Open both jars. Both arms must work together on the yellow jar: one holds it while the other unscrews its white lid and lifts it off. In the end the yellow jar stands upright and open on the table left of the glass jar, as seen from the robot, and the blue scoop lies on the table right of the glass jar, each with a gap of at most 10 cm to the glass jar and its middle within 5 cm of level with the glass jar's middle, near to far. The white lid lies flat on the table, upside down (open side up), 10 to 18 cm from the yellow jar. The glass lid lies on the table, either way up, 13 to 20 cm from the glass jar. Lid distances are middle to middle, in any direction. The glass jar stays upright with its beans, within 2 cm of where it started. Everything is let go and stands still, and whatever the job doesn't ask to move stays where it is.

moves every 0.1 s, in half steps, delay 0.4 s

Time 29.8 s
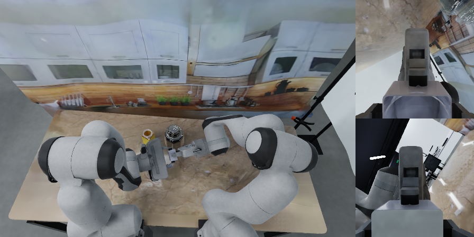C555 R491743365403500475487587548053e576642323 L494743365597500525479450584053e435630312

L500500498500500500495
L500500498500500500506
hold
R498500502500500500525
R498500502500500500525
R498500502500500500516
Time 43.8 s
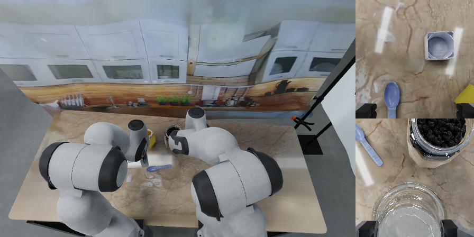C555 R520753382501600501534499594062e536626296 L456766376499600498478502597070e440628305

R498602496494472508490 L545556472
R490588499494478506490 L531560478502498498495
R484574503496486504490 L519556485
R482560509498492504490 L512546491
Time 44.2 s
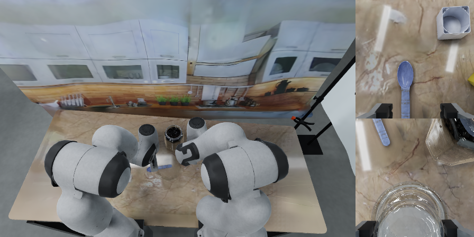C555 R523766379503600502510498599062e543629307 L468768371499600499480501598050e444628306

R485550511 L508536498
R487542511 L504528504
R491538510 L504522506
R491534510 L502518506
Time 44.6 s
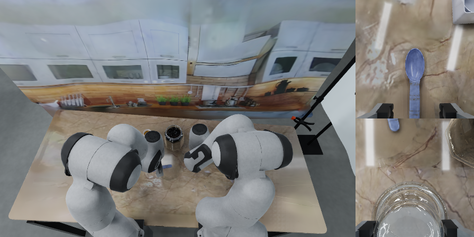C555 R524777378500600500500500600062e550633319 L472777367500600499478501598045e449631311

R492534508 L498518506
R492534508 L498518506
R492534506 L496518506
R492528506 L496512506
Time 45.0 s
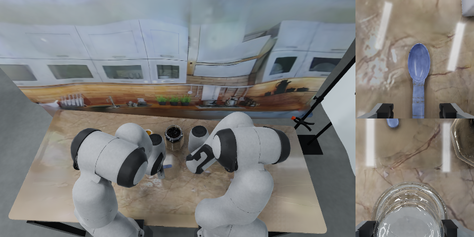C555 R523780378499600500499500600062e551636323 L473780367500600498478501598045e452633314

R492524506 L496506508
R492518508 L496502508
R494516508 L496500508
R494514508 L496500506
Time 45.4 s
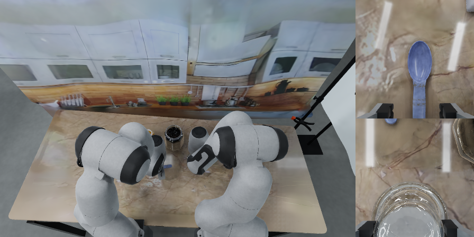C555 R523783378499600500499500600062e552637326 L473783366500600498478502598045e454634317

R494514506 L496500504
R494514504
R496512504
R498508502
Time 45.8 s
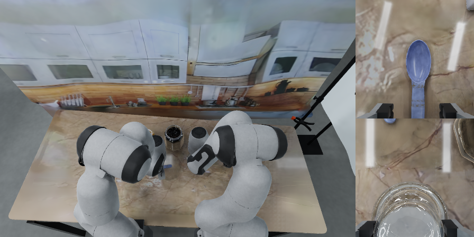C555 R523783378499600500500500600062e552638327 L473783367500600499479501598045e454635318

hold
hold
R500496500
R500494500
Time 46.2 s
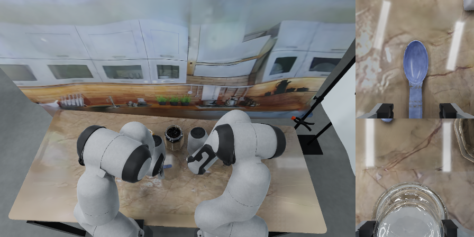C555 R522785379499600500500500600062e552639329 L473783368500600500479500598045e454635318

R500496498
R500496498
R500496498
R500496498
R502496498
R502496498
R502496498500498498517 L500504498
R502496498500498498517 L500510498
R502482498500498498514 L500526498
R502470498 L500540500
R510444497 L500548500
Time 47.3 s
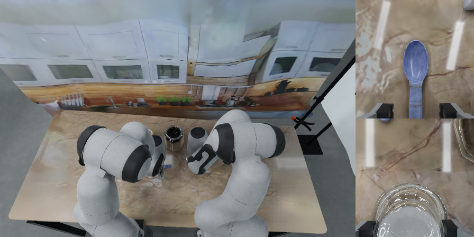C555 R522786379499600500500500600064e552640330 L473783368500600500479500598045e455635319

R522422495 L500550504
R532418494 L502544508
R554418493 L505534512
R568424495 L507524512
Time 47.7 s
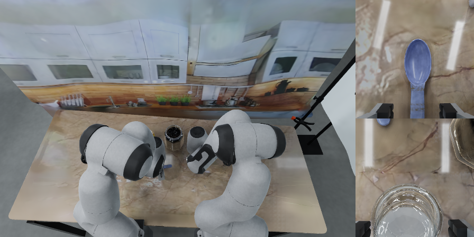C555 R521783381499600501500499600078e551637326 L473787366500600500479500598045e456637321

R572434494 L507518512
R578438496 L507510512
R578442498 L505506512
R566452497 L505504510
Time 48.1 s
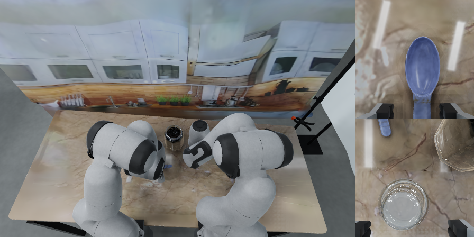C555 R525770383499600501501499600078e550632315 L472792366500600500479500598045e458641326

R566452501 L505504510
R566452503 L505504510
R558458503 L502502508
R565454509 L502502506
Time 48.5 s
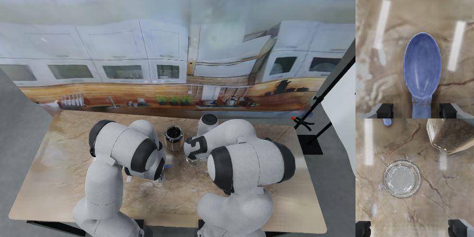C555 R535762384500600501501499600078e545628306 L473793366500600500479500598045e458642328

R567452513496498504500
R559458511496498506500
R561454513496498506500 L500500498498500500495
R563452515496496508500 L500500498498500500495
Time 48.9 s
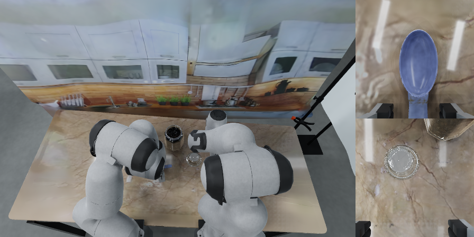C555 R546754386502600502500498600078e541626298 L473793367500600500479500598045e458642328

R555460513496496508500 L500500498498500500494
R559456515496496508500 L500498498500500500494
R561454515496498508500 L500498498500500500495
R553460513496498508500 L500498498500500500494
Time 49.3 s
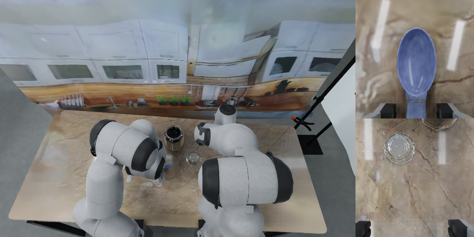C555 R555748388503600502501498600078e539626295 L473794368500600500479500598038e458642328

R557456515496496508500 L500498498500500500494
R559456515496496508500 L500498498500500500494
R545468512496496508500 L500498498500500500494
R534476508496496506500 L498498498500500500494
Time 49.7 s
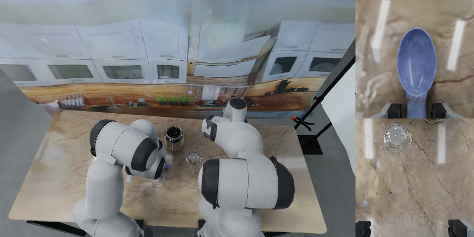C555 R565741390503600501501498600078e539625294 L473794368500600500479500598027e458642328

R526484505496494506500 L498498498500500500494
R514492503496494506500 L498488498500500500495
R508496502496494506500 L500478498500500500495
R504500500494494506500 L500464498500500500507
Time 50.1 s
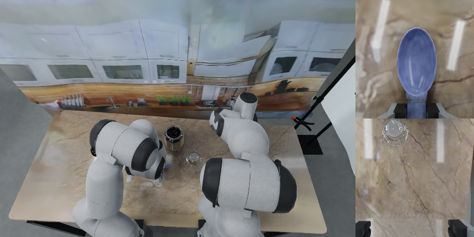C555 R574734392502600502502498600078e540625293 L473794367500600500479500598017e458642328

R502502498494494506500 L498454498
R502504498496494506500 L498450498
R504504498496496504500 L498452494
R502504500496496504500 L497456490
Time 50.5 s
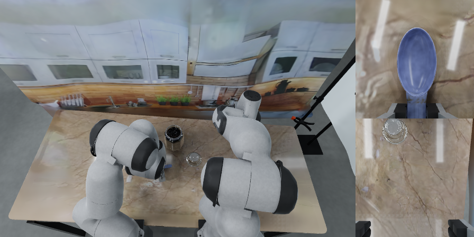C555 R575733393502600502501498600078e541625293 L473793368500600500479500598017e458642327

R502504502 L497464488
R500504504 L495468488
R498504506 L495470490
R498504504 L495470490
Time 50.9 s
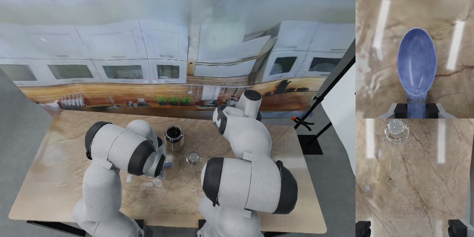C555 R575733392502600501500499600078e541625293 L474789369501600500479500598017e457639324

R496504502 L498472492
R498502502 L497476490
L497482490
L497486490
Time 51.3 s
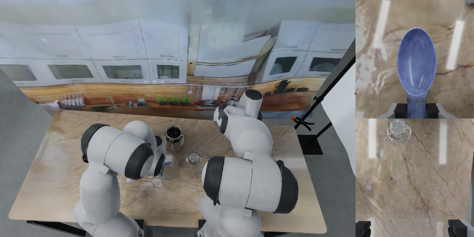C555 R576733392501600500499500600078e541625293 L473785368501600500479500598017e456637321

L497488490
L498490492
L500490492
L500492494
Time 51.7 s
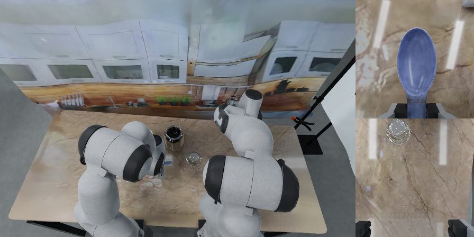C555 R576734393500600499499501600078e542625294 L473784368501600500479500598017e455635318

L502496496
hold
hold
hold
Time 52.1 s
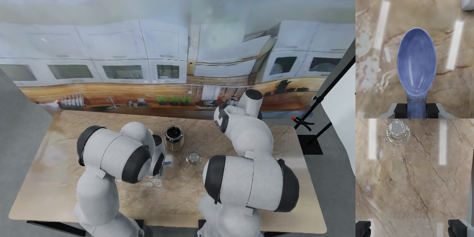C555 R576734393500600499499501600078e542625294 L473782368500600500480500598017e454635317

hold
hold
hold
hold
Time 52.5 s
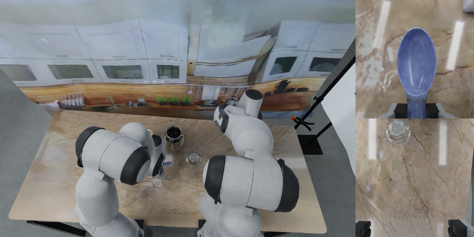C555 R576734393500600499499501600078e542625294 L473782367500600500479500598017e454634316

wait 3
L508490500
L514478497
L538444492
L557412487
L579384488
L593370487
L592386499
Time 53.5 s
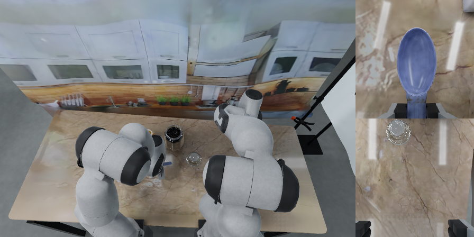C555 R576734393500600499499501600078e542625294 L474781367499600499479501598017e453633313

L587408510
L563440513
L565466525
L572482534
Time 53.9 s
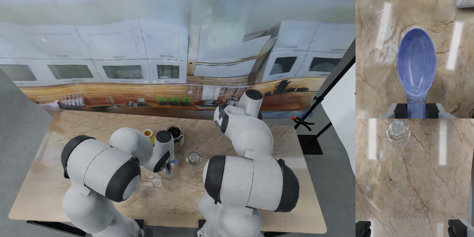C555 R576734393500600499499501600078e542625294 L485768365499600499479500598017e449629305

L582496546
L591510555
L591526561
L591538565
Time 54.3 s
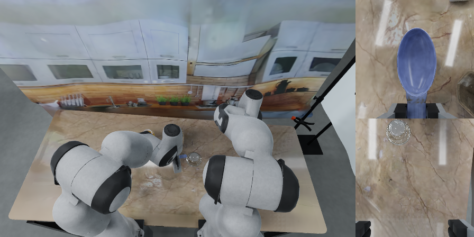C555 R576733393500600500499500600078e542625294 L496757368501600501479500598017e446627300

L588548570
L584554572
L582558572
L580560572
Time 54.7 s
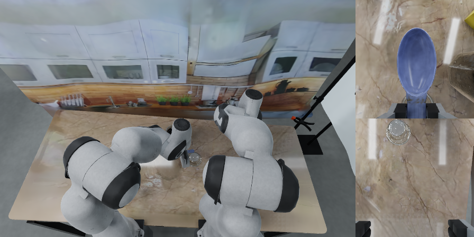C555 R576733393500600500499500600078e542625294 L505756374500600502480499598017e452629304

L576562572
L574564574
L572566574
L570566577
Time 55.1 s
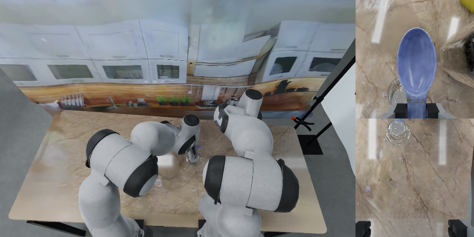C555 R576733393500600500499500600078e542625294 L516763384499600502479498598017e463636313

L570568577494502496500
L568570575494502496500
L566572571496502496500
L559568563496504496500
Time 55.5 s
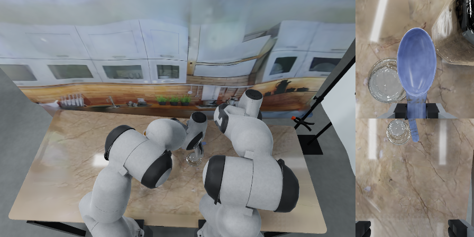C555 R576733393500600499499501600078e542625294 L525771394498600502478498598017e472645321

L553560551496504494500
L542554538496504494500
L533548528496502494500
L525540521496502494500
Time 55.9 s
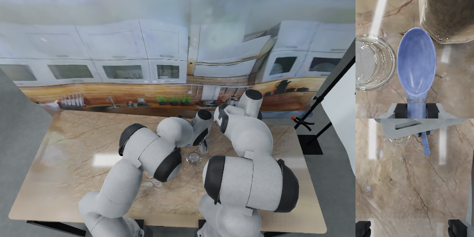C555 R576733393500600500499500600078e542625294 L531779401497600501478498597017e478653327

L521534517496502494500
L521528513496502492500
L519524511496502492500
L519522511496504492500
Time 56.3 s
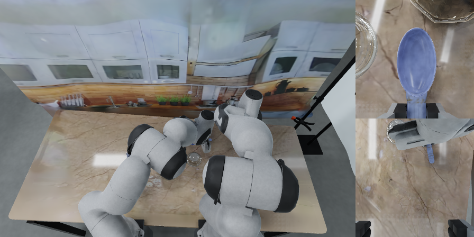C555 R576733393500600499499501600078e542625294 L535786406497600501478498598017e482661332

L516522509496504492500
L516524509498504492500
L516518509498504492500
L516514509498504492500
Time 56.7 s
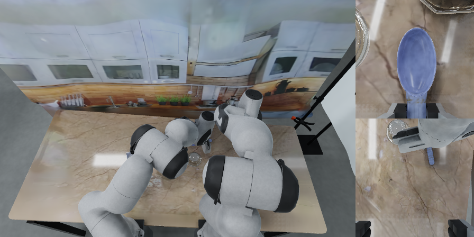C555 R576733393500600500499500600078e542625294 L535790407496600501478498597017e483664333

L516508509498502492500
L516506509498502492500
L516506507498502492500
L514506507498502492500
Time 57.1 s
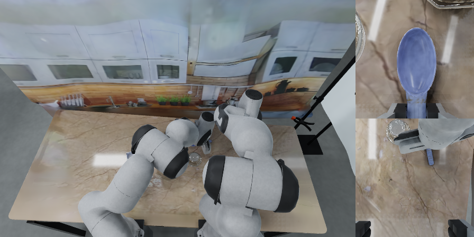C555 R576733393500600500499500600078e542625294 L535793407496600500478499598017e484666334

L512506507498504492500
L508506506
L504504504
hold
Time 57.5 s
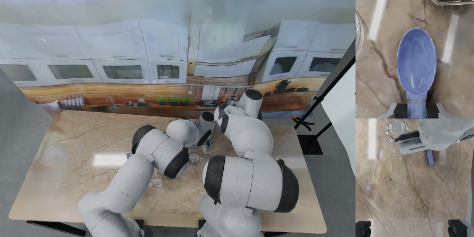C555 R576733393500600500499500600078e542625294 L536793407498600500478500598017e484667335

hold
hold
hold
hold
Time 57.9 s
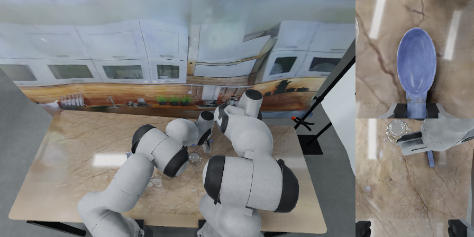C555 R576733393500600500499500600078e542625294 L537794408500600499479501598017e484668336

hold
hold
L498498498500498502528
L498498498500498502528
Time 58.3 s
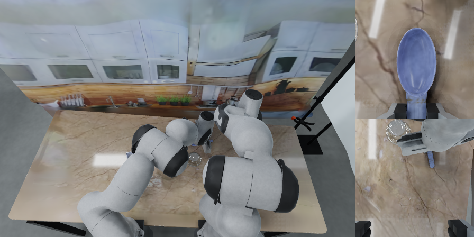C555 R576733393500600500499500600078e542625294 L538794408500600499480501598017e484668336

L498498498500498502518
hold
hold
hold
L498484498
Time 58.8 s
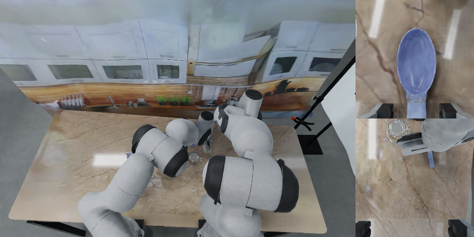C555 R576733393500600500499500600078e542625294 L538794408500600499480501598045e484668336

L498472498
L498432498
L498396496
L496368492498498502534
L491352488498498502534
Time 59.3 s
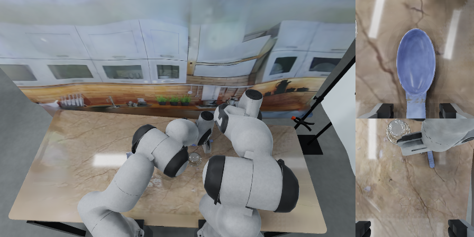C555 R576733393500600500499500600078e542625294 L537793408500600499480501598044e483667335

L487376485498498502521
L483408481
L481450481
L481480481
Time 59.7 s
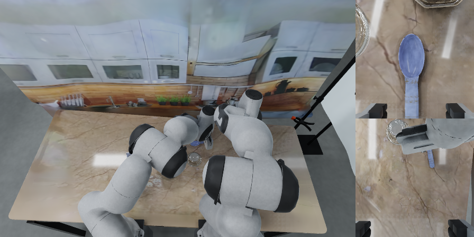C555 R576733393500600500499500600078e542625294 L539781410501600500479500598067e482662333

L483496485
L485498487
L487496489
L490494491
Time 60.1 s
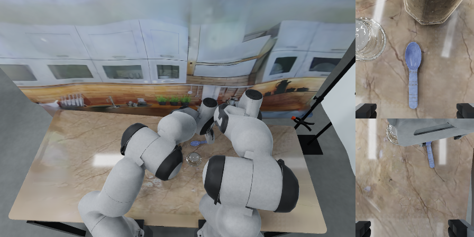C555 R576733393500600500499500600078e542625294 L539767410502600500479501598078e478654329

L492492492
L494492494
L496492496
L496496498
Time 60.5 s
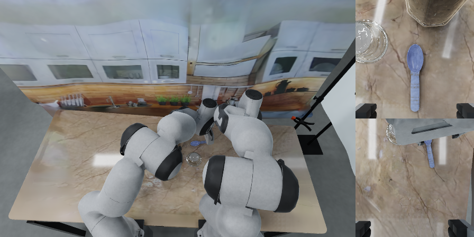C555 R576733393500600500499500600078e542625294 L538768409501600499479501598078e478654328

hold
hold
hold
hold
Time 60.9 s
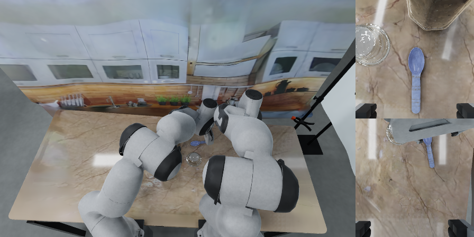C555 R576733393500600500499500600078e542625294 L537767408500600499479501598078e477653328

hold
hold
hold
hold
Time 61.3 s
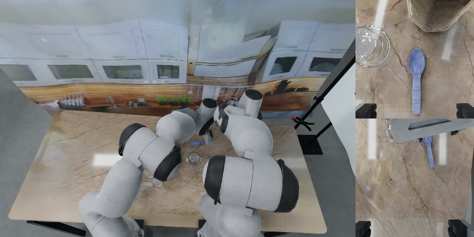C555 R576733393500600500499500600078e542625294 L537767408500600499479501598078e477652327

hold
hold
hold
hold
